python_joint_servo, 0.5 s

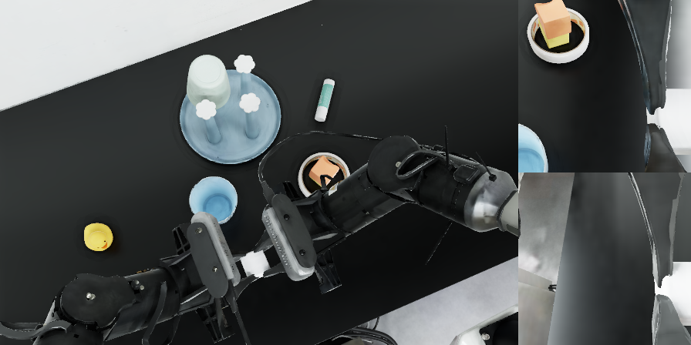R joints 24 101 -54 63 52 -108, 256 -17 175, -7 72 -69, 99 0 -11, 26. L joints -23 101 -55 -63 51 106, 256 18 172, -8 -71 -70, -100 1 10, 26. Camera 226 8 765, 23 -10 -97, -41 -91 0
right.servo_j([0.418, 1.760, -0.943, 1.107, 0.904, -1.890])
right.gripper.move(0.026)
left.servo_j([-0.399, 1.754, -0.953, -1.096, 0.889, 1.845])
left.gripper.move(0.026)

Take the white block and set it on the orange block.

right.servo_j([0.418, 1.760, -0.943, 1.109, 0.904, -1.897])
right.gripper.move(0.021)
left.servo_j([-0.399, 1.754, -0.953, -1.096, 0.889, 1.843])
left.gripper.move(0.050)
